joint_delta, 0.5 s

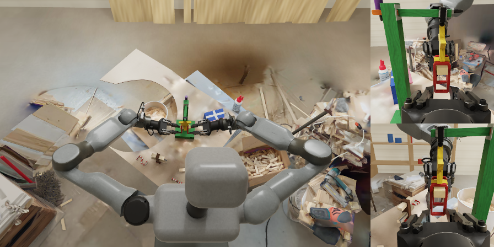R joints 37 32 -86 101 74 6 -45, 435 17 183, -2 94 -35, 100 4 4, 32. L joints 136 30 -87 -97 -73 -10 52, 437 69 185, -2 -93 -36, -100 3 -2, 32. Camera -119 35 1295, 47 0 -88, 0 -100 -1

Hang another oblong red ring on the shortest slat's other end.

R499501499499499502501468 L495479507463505516448468
